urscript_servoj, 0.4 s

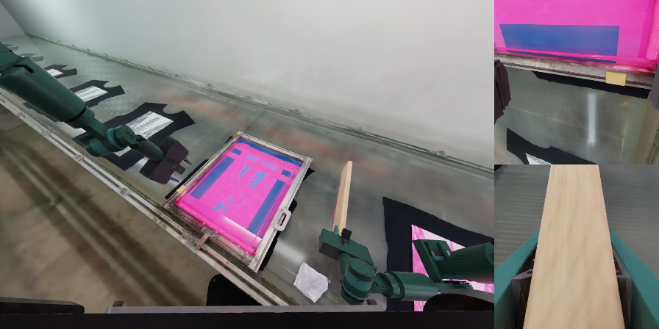R joints -90 68 19 -119 -48 116 98, 309 -381 133, 73 -39 -56, -46 -89 2, 23. L joints -47 78 90 -123 -23 10 -40, 501 265 292, 36 -11 -93, -77 52 -37, 80. Torso joints 30. Base. Camera 60 -3 833, 66 0 -75, -1 -100 0
servoj([-1.5627, 1.1804, 0.3382, -2.0840, -0.8358, 2.0259, 1.7027]) # right
rq_move(183) # right
servoj([-0.8192, 1.3647, 1.5627, -2.1493, -0.3958, 0.1675, -0.6991]) # left
rq_move(2) # left
set_torso([0.030])
set_base([0.000, 0.000, 0.0000])

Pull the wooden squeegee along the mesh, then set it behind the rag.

servoj([-1.5580, 1.1814, 0.3241, -2.0220, -0.8108, 1.9944, 1.7658]) # right
rq_move(255) # right
rq_move(0) # left
